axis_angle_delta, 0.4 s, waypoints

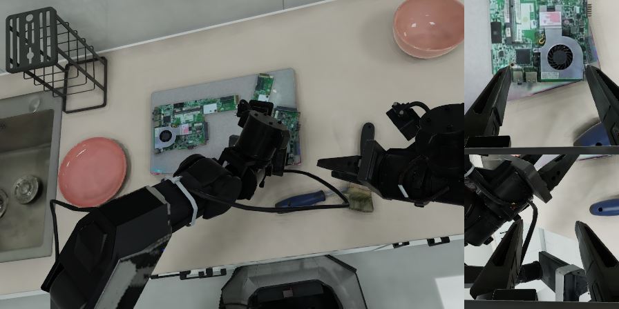R 292 -126 181, 42 76 -50, -17 -48 -86, 43. L 389 -26 86, 54 -23 -81, -39 -92 0, 67. Camera 143 -42 720, 36 12 -93, -15 -97 -18

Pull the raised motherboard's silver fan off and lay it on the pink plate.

right position: -0.7 -0.9 1.1; rotation: 0.99 -0.03 0.16 5.4; gripper: 4.2
left position: 0.2 -1.6 -1.3; rotation: 0.70 0.70 -0.12 0.9; gripper: 6.6
